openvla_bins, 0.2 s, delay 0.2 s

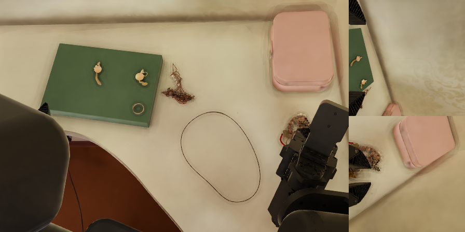R 263 43 869, 38 -29 88, 88 41 -25, 23. L -246 -46 776, 52 -67 54, 85 44 -28, 105. Camera 870, -9 -37 -93

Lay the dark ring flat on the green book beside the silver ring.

128 128 129 128 128 128 54 128 128 128 128 128 128 255
